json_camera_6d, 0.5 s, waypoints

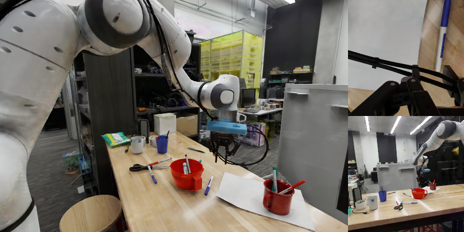R 195 184 700, -4 99 14, -94 -9 33, 34. Camera 432, -1 -98 -20
{"arm": {"position": [0.195, 0.184, 0.700], "rotation": [-0.339, 0.118, -0.933, -0.940, -0.090, 0.330], "gripper": 0.034}}

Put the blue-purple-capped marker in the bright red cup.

{"arm": {"position": [0.163, 0.243, 0.740], "rotation": [-0.348, -0.223, -0.910, -0.926, -0.068, 0.371], "gripper": 0.034}}
